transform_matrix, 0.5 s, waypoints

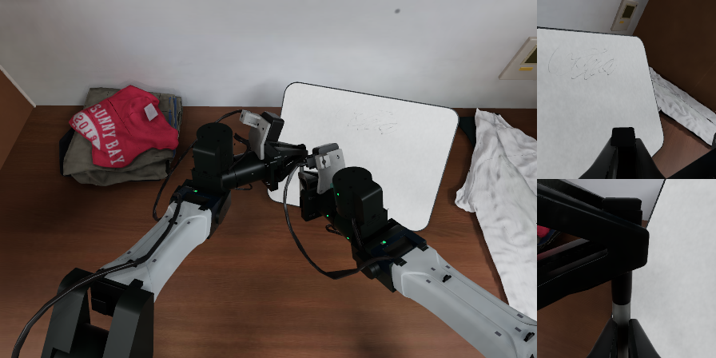R 390 -11 215, 78 44 -44, 42 -89 -15, 9. L 421 1 257, 43 -89 -16, -78 -45 43, 11. Camera 50 54 811, 49 1 -87, 1 -100 0
right matrix: 0.466 0.421 0.778 0.390 0.068 -0.894 0.443 -0.011 0.882 -0.153 -0.445 0.215; gripper: 0.009
left matrix: 0.459 -0.779 0.427 0.421 0.058 -0.453 -0.889 0.001 0.886 0.433 -0.163 0.257; gripper: 0.011

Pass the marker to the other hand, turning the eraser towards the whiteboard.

right matrix: 0.466 0.423 0.777 0.390 0.068 -0.893 0.445 -0.010 0.882 -0.154 -0.445 0.215; gripper: 0.036
left matrix: 0.458 -0.776 0.434 0.421 0.059 -0.460 -0.886 0.002 0.887 0.431 -0.165 0.257; gripper: 0.003
